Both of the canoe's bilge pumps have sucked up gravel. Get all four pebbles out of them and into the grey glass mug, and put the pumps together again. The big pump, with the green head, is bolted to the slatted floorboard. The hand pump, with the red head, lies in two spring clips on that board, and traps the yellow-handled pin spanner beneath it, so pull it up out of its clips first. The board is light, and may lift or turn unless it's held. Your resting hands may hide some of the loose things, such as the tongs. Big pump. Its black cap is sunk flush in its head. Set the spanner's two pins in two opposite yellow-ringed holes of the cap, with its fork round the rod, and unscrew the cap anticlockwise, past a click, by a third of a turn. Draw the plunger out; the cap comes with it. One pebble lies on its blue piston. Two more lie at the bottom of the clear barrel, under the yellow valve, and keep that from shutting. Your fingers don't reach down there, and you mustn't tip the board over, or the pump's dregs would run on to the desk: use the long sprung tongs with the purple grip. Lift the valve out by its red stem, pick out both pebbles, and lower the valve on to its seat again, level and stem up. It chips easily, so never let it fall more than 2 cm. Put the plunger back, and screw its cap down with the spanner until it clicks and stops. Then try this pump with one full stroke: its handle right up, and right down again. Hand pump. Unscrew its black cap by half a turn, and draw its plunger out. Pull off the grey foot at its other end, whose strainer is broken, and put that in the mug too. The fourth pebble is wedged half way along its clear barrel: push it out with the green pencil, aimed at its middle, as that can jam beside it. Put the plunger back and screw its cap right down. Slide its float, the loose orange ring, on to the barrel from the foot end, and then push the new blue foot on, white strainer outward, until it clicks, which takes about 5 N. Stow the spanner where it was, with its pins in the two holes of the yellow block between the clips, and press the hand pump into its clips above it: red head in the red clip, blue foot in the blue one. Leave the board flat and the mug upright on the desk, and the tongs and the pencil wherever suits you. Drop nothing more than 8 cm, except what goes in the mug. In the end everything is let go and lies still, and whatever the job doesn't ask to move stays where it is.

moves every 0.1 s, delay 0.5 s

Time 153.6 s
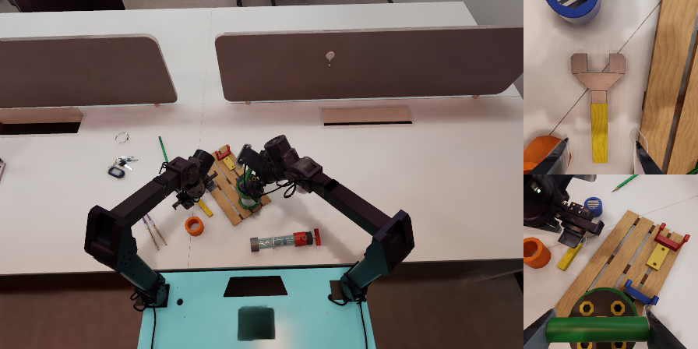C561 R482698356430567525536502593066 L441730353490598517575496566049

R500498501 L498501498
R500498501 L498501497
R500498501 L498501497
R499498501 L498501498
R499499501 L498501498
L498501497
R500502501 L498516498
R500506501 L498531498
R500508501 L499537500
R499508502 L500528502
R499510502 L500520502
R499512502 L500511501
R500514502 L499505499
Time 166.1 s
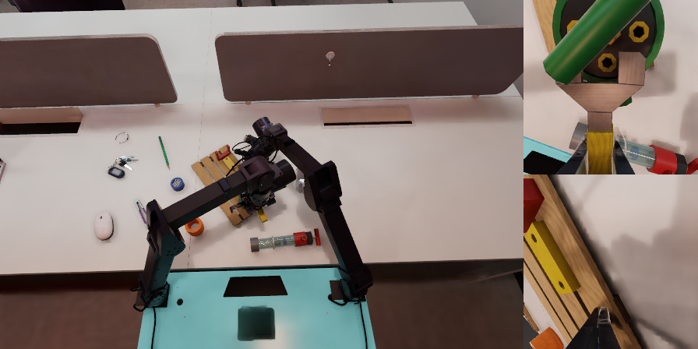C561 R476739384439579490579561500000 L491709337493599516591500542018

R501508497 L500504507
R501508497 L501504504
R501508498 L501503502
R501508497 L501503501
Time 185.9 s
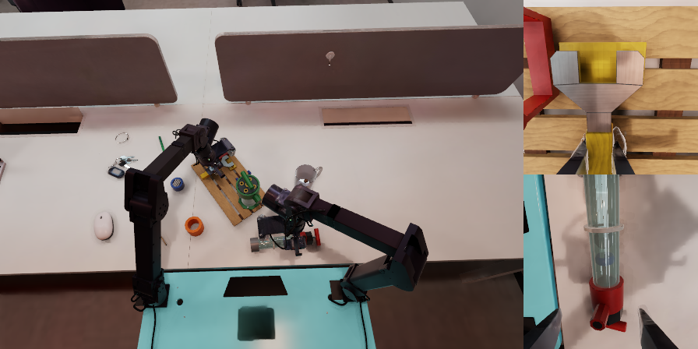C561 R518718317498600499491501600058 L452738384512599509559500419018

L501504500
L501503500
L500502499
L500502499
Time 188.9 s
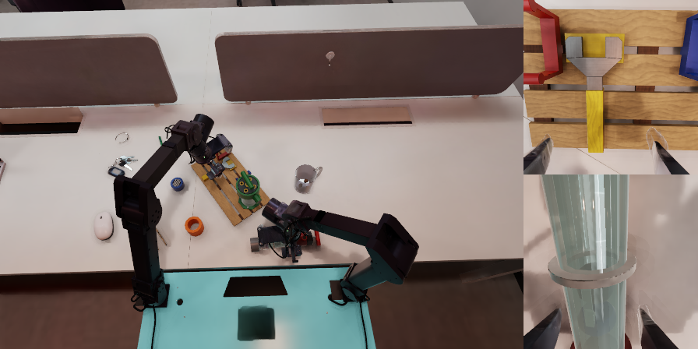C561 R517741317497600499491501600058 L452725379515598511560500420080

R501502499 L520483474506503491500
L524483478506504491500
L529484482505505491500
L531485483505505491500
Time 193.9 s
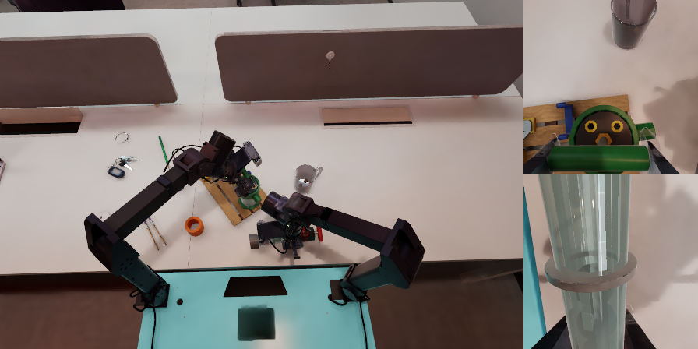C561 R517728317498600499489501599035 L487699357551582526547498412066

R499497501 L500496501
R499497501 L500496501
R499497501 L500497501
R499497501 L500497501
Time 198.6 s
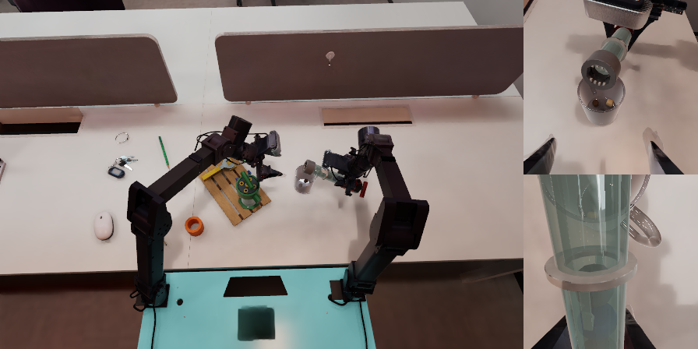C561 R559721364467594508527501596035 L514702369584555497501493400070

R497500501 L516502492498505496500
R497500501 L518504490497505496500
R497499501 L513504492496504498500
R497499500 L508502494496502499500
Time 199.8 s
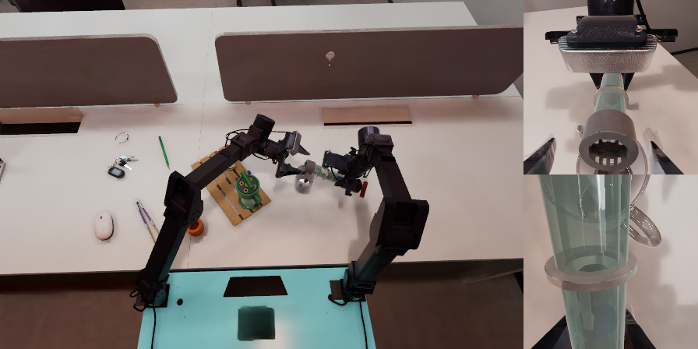C561 R559721364467594508527501596035 L535706372591534477475502403070

R497499501 L499502497497500501500
R497499501 L499501497497501501500
R496500500 L499501497497501501500
R496500500 L498501497497501501500
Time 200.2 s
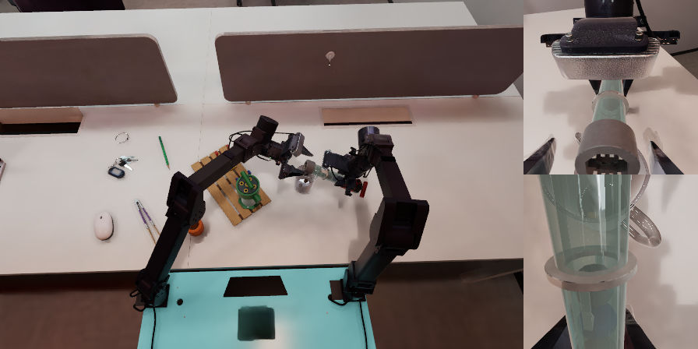C561 R559721364467594508527501596035 L538707371591533477474503403070

R497500501 L498503496497501502500
R497499501 L498503497496501502500
R497499501 L498502497496500501500
R496500501 L498503497497500501500
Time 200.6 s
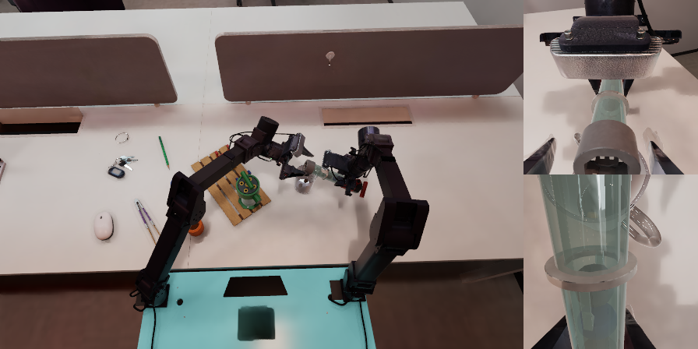C561 R559721364467594508527501596035 L538707371591533477475502403070

R496500500 L498502497497501501500
R497499501 L499499497
R497499501 L498499497497501501500
R497500500 L498501496497501501500
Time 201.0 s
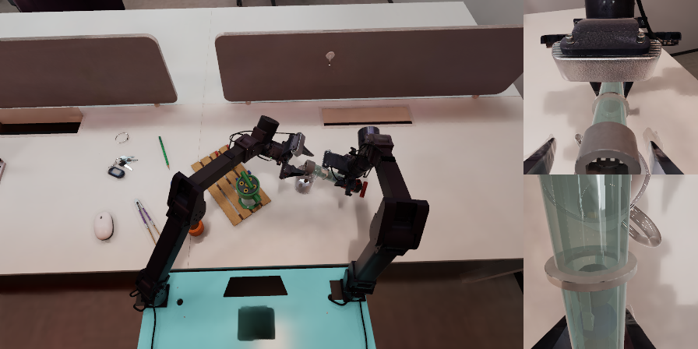C561 R559721364467594508527501596035 L538707371591533477475502403070

R496499500 L498502496497501501500
R496499501 L499504495497501501500
R497500501 L500506494497501501500
R497500501 L500504495497501501500
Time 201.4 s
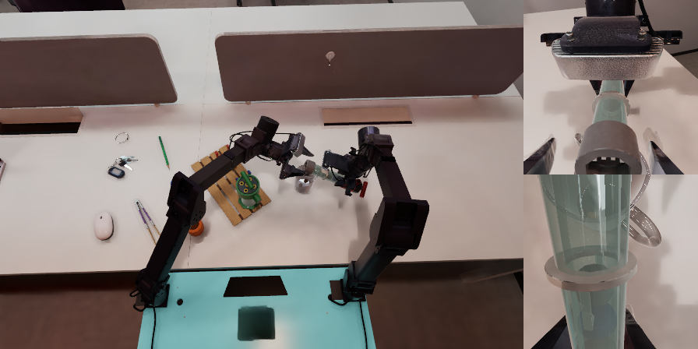C561 R559721364467594508527501596035 L538707371591533477475502403070

R497499501 L500502496497500501500
R496499501 L499501496497500501500
R496500500 L499501496
R497500500 L499499496
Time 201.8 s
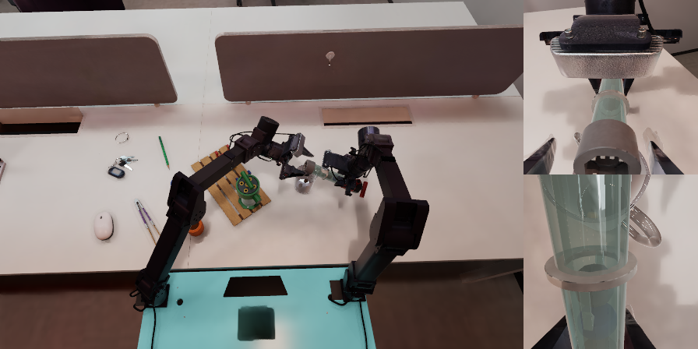C561 R559721364467594508527501596035 L538708371591534477475502403070

R497499501 L499498496
R497499501 L499498496
R497500500 L499498496
R496500501 L499499496
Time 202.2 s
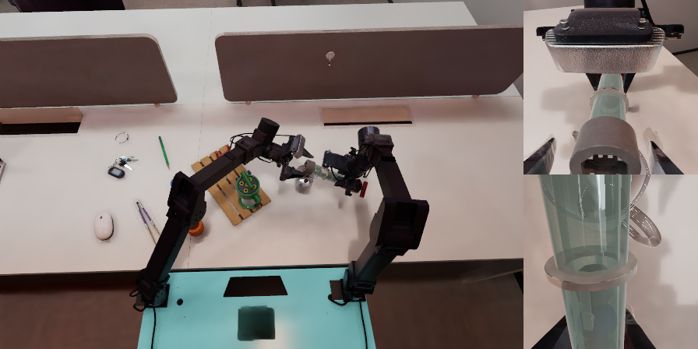C561 R559721364467594508527501596035 L538709371591534477475501403070

R496499501 L499499496
R497499501 L498499497
R497499501 L499498497
R497500500 L499498498
R497500500 L499498498
R496500501 L499498498499501500460
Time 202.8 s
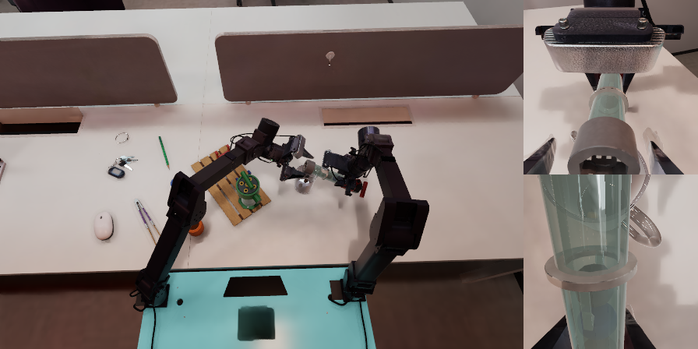C561 R559721364467594508527501596035 L538709370591534477475501403070

R496499501 L499498498499501500460
R497499501 L499498498499501500460
R497500500 L499499499499501500460
R497500500 L499499499499501500460
R497500500 L499499499499501499460
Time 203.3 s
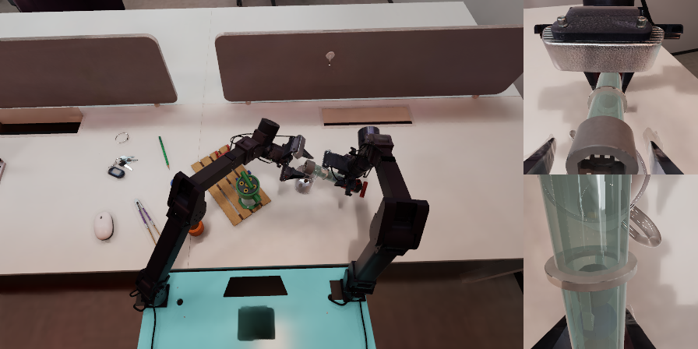C561 R559721364467594508527501596035 L538710370591534476475500403063

R503502498
R510504496
R514506495500500500490
R518507494
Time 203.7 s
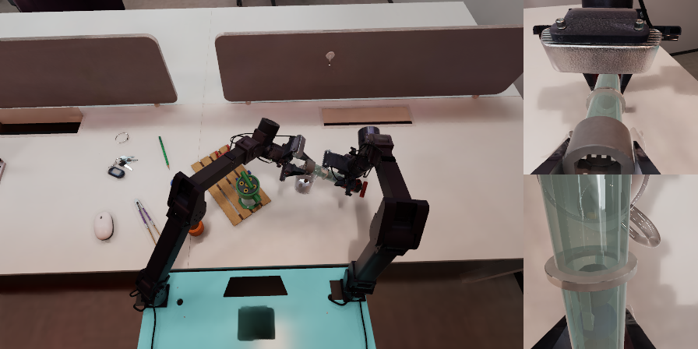C561 R559721364467594508527501596035 L538709370591534476475499403046

R522508494499501496490 L498500501
R525508494499501495490 L497500501
R513504497
R504503498 L502505496
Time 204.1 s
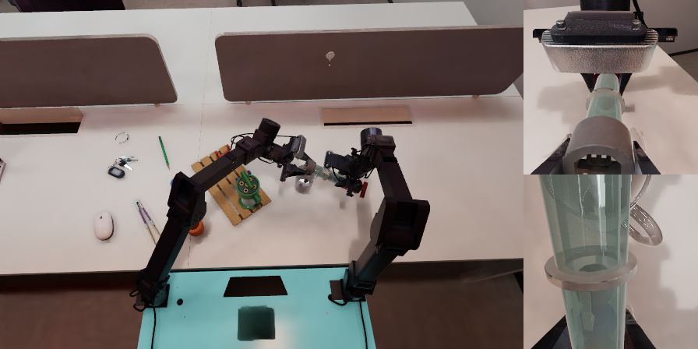C561 R560721364464593508526502597035 L539709369591534475474500404046

R500502499 L503507496
R499502499 L502508497
R500502499 L502506497
R500502499 L502507497
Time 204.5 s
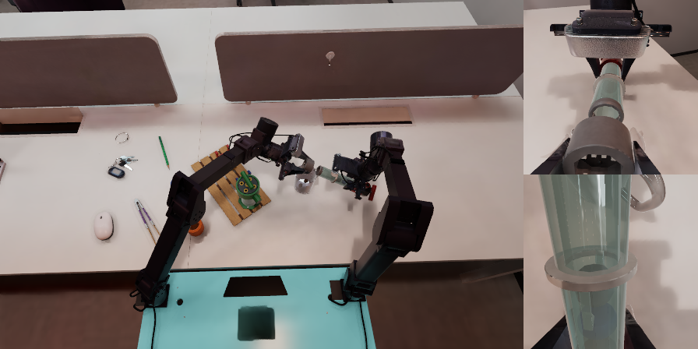C561 R567723362467594508528501596035 L537709371591533476475500403046

R500502499 L502509498
R500502499 L502511498
R499502499 L502510498
L502507498
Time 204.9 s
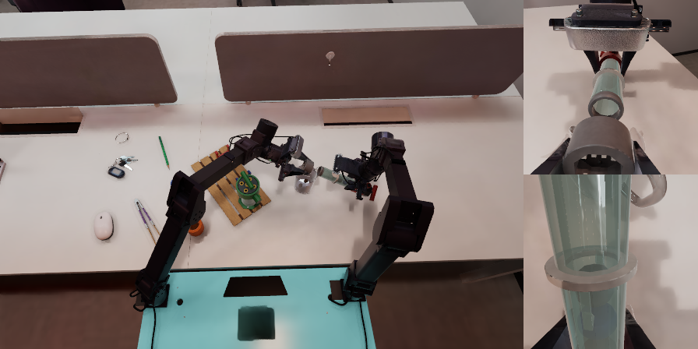C561 R568724362467594508528501596035 L537711371591533476475499403046

L502504498
L502503497
L502503497
L502503497
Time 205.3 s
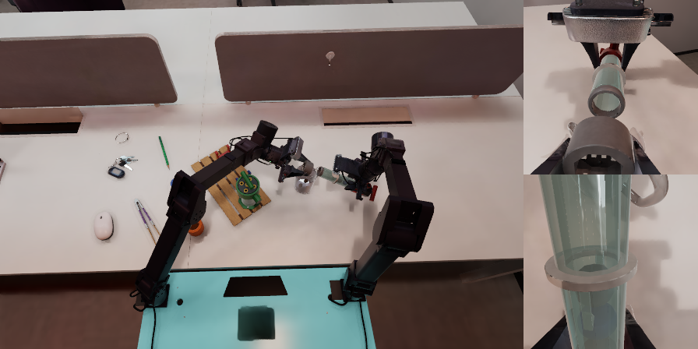C561 R568724362467594508527501596035 L537713371591533476475499403046

L502502497
L502503497
L502503497
L502502497
L502502497
L502503497
L502502497
L502502497
L502503497500501500521
L502502497500501500521
L502503497500501500518
L502502497
L502502497
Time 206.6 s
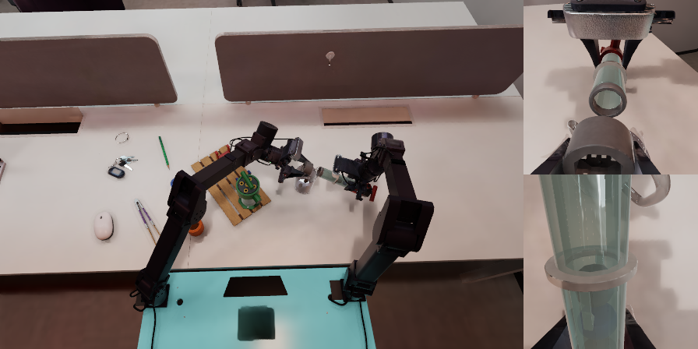C561 R568724362467594508527501596035 L537714371591533476475499403046

L502502497
L502502497
L502503497
L502502497
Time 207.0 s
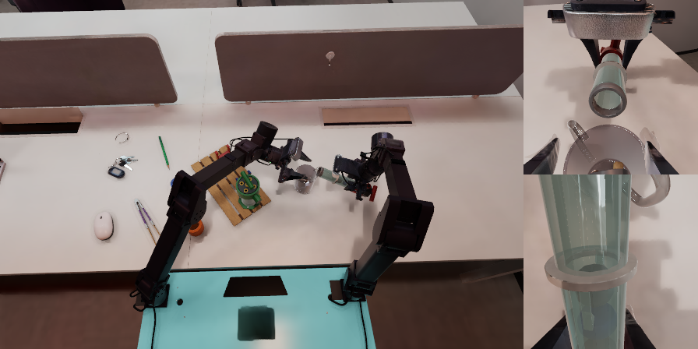C561 R568724362467594508527501596035 L537714371591533476475499403065

L491492501
L480481504500500501500
L473472505
L481477505
R497496493497507498490 L479483501506497503500
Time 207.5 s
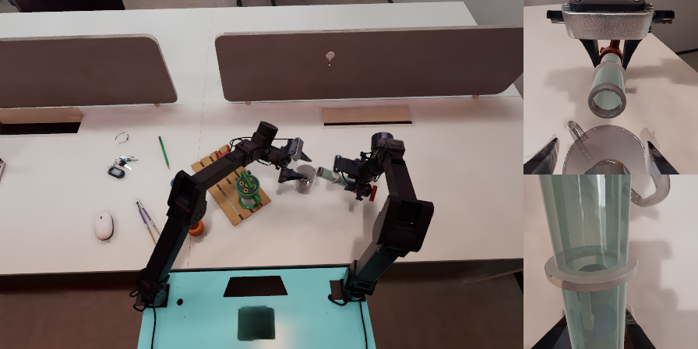C561 R568724362467594508527501596035 L537714371591533476475500403066

R494492486493514497490 L473485498511494507500
R495492487494512496490 L478485500511494506500
R496492485493514496490 L479488503513493506500
R494492482491518495490 L474496503514491509500
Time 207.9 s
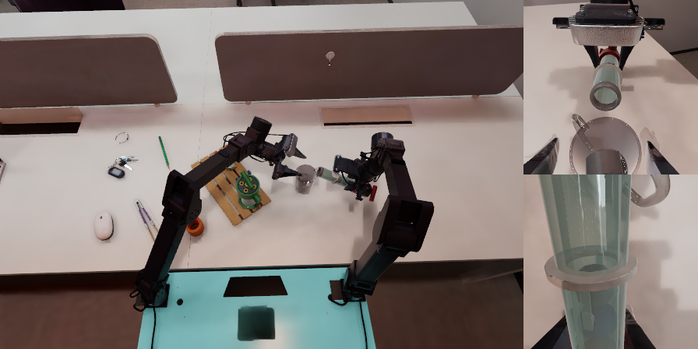C561 R568724362467594508527501596035 L531708372591534476475499403066

R490489479489521495490 L470491502517490510500
R489489479488522495490 L470486502518490510500
R489490480488522496490 L470488502518490510500
R488489482489522496490 L470491501518490511500
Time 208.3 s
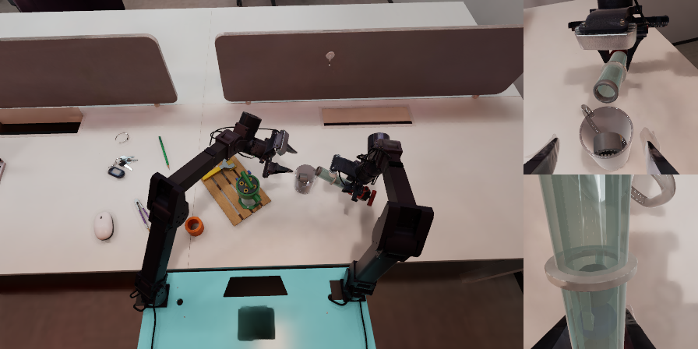C561 R565722358470595506539506592035 L523702371590541484479508403066

R486488484489522497490 L471490498519491511500
R485488484489522498490 L472489496519491511500
R484489485489522499490 L474488491519493511500
R482490487489522500490 L475488488519493511500
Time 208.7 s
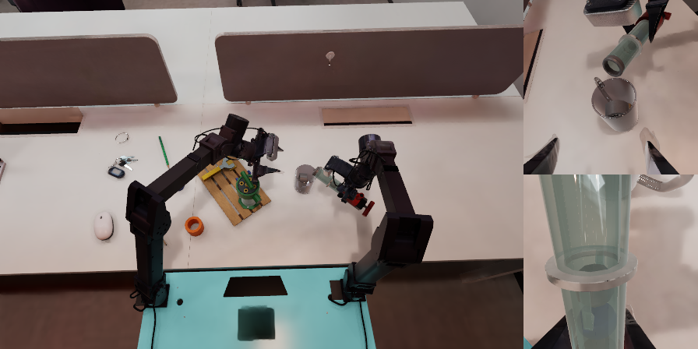C561 R560718350475597499562517577035 L510699370584554506489526404066

R480490489489522501490 L476489484519495512500
R479490490489522502490 L477489482519496512500
R478491491489522503490 L480490478519497512500
R478492493489522503490 L483491475519498512500
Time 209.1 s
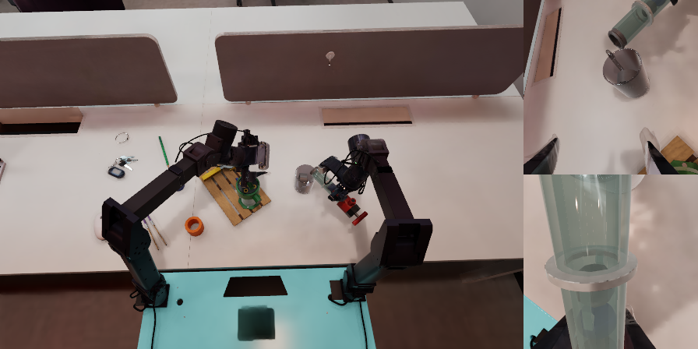C561 R554715345476597494578523559035 L501695368575562523493543410066

R478492495489522504490 L489492474520499512500
R477492496490522504490 L492492474520500512500
R477493498490522505490 L498494473520501511500
R477493500491522506490 L501495473520502510500
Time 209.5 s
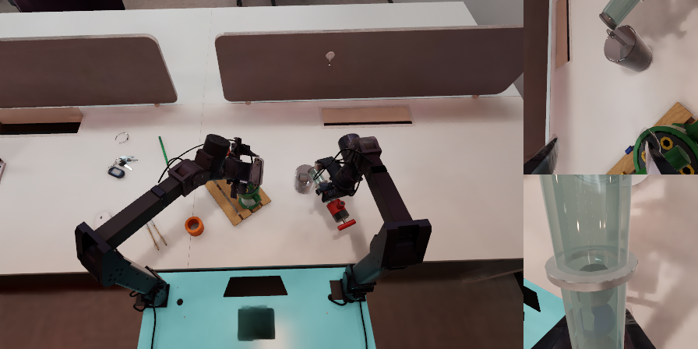C561 R546711341472595488589531533035 L493691360565565541488561422066

R477493503492522506490 L506497473520503509500
R476493504492522507490 L509497473520503508500
R477494505493522507490 L513497473520503507500
R478494506494522508490 L513497474520503507500
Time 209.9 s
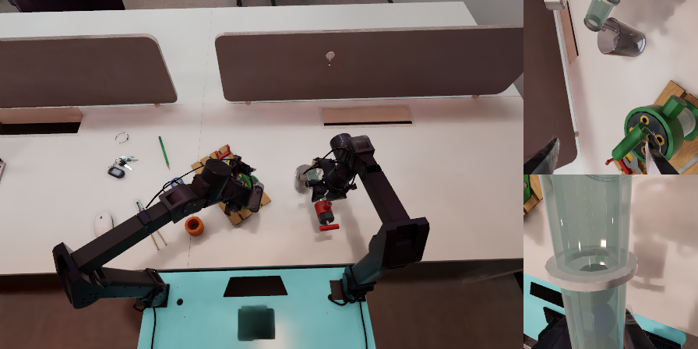C561 R537709339464592485593538505035 L490688347557563554475575438066

R486495505496515505490 L507496486514501504500
R486495507496514506490 L510499493512501504500
R485495507497515506490 L514503495512501504500
R486495506498513506490 L514504495510501504500
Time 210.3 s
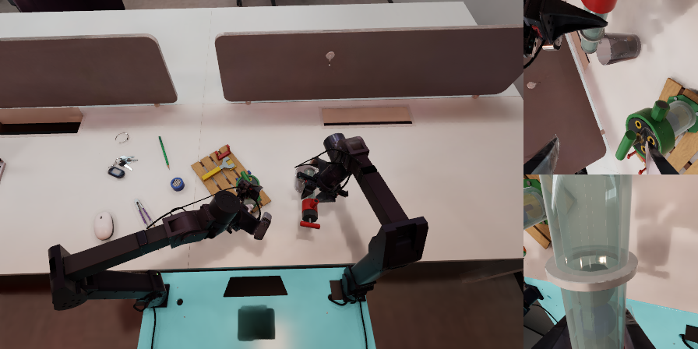C561 R529707340453587486587543476035 L494688334554556562461583460066

R486494508498513506490 L506500500506499502500
R487495509498514506490 L500497503504497500500
R487494509498513507490 L499498504502497499500
R491494507499509505490 L498499504502497500500
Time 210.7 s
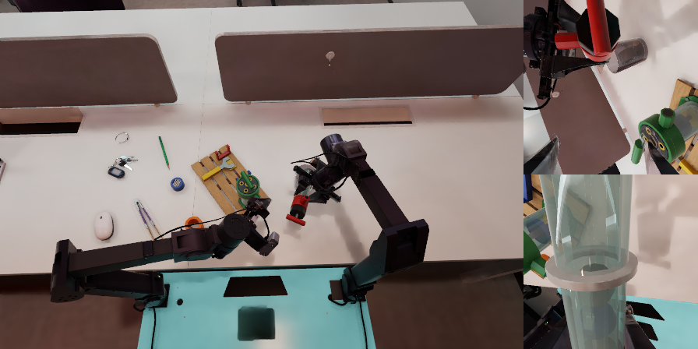C561 R523706341446583491577546456035 L500688327555549568453585477066

R492495507500507504490 L499499503
R492496506500507504490 L498499503
R492495507500508505490 L498499503
R491494507501508505490 L498499503
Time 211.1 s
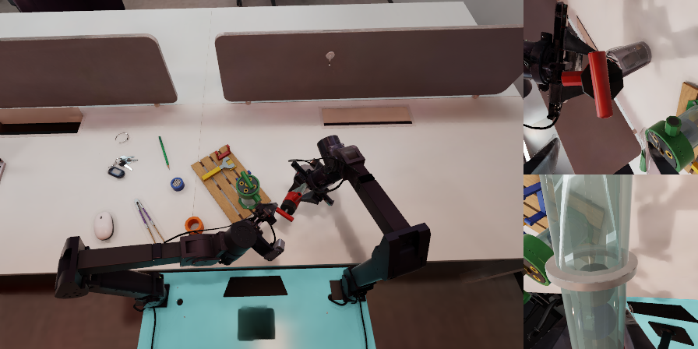C561 R518706343440580498566548442035 L503689326555546569450585483066

R491494507501508505490 L498499503
R493494506501506504490 L498499503
R496495505501503503490 L499499502
R497495504
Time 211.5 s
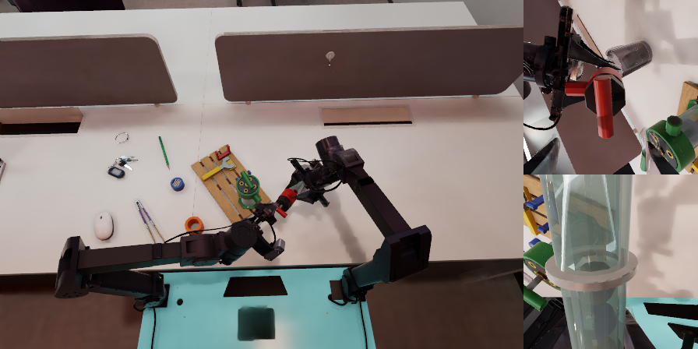C561 R516705345437578502558549434035 L503689326555546570450585483066

R498496503
R498496503
R498496503
R498496503
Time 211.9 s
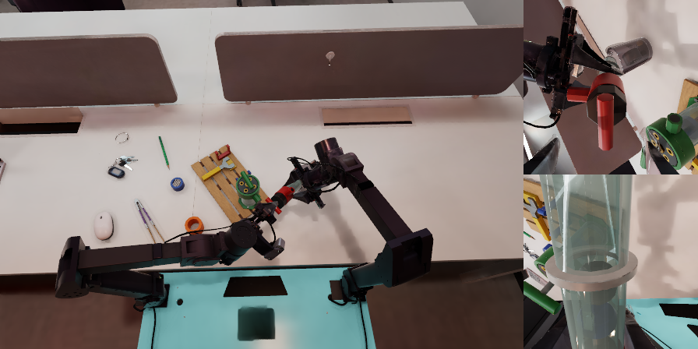C561 R514705346435575506550549429035 L502689327554546571450585483066

R498496503
R498496503
R499497502
R499497501
R499498501
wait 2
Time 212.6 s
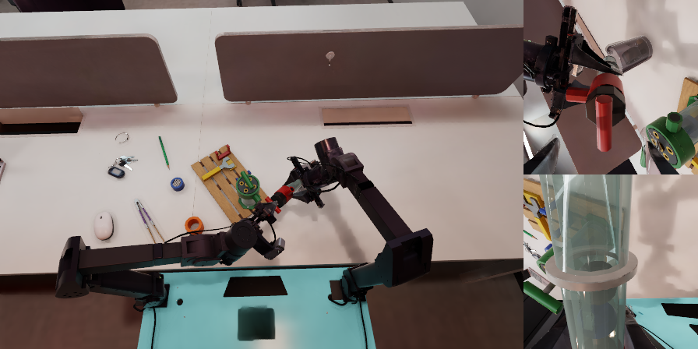C561 R513704347434575507549550429035 L502689327553545571450585483066

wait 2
L505505508500502500500
L510510515501503501500
L509509511501503502500
L509510508500503502500
L510509509
L510507509
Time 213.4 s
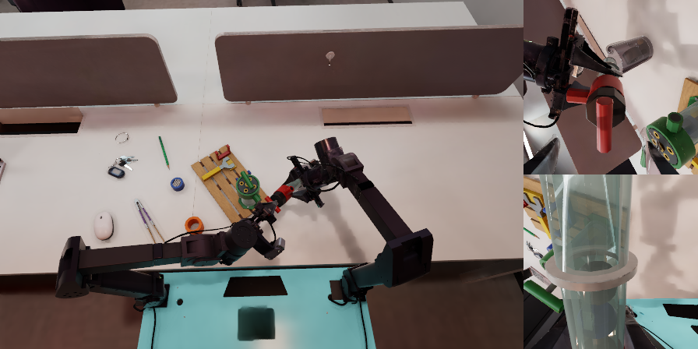C561 R513704347434574507549551429035 L502688327554545571451585483066

L509504507
L507503505
L506503505
L506503505
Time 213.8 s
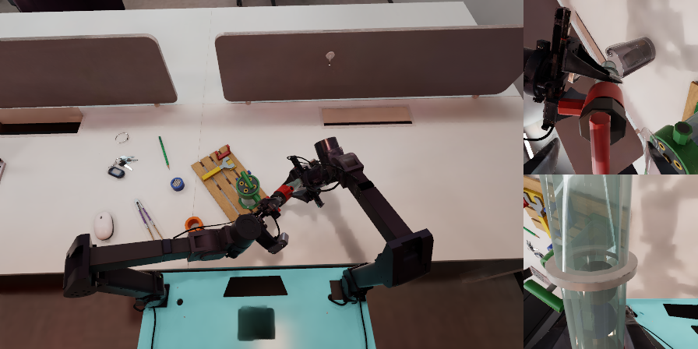C561 R513704347433574508549551429035 L506693332554546571449584484066

L506503505
L506504504
L505503503
L503502501
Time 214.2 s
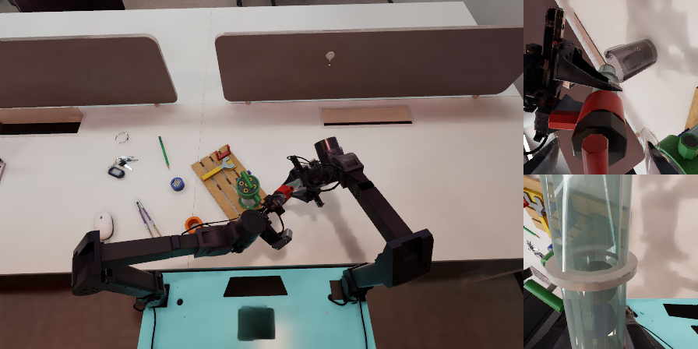C561 R513704347433574508549551429035 L508694335554546570449585484066

hold
hold
hold
hold
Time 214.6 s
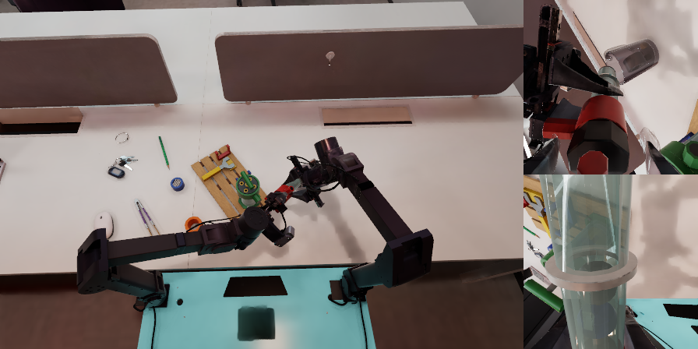C561 R513704347433574508549551429035 L510695337554546570449585484066

hold
hold
hold
L500500500501500500460
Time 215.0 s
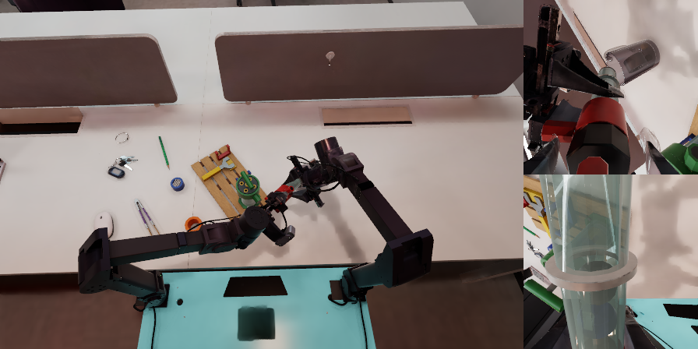C561 R513704347433574508549551429035 L510695337555546570449585485066

L500500500501500500460
L500500500500500500460
L499501500500500500460
L499501500500500500460
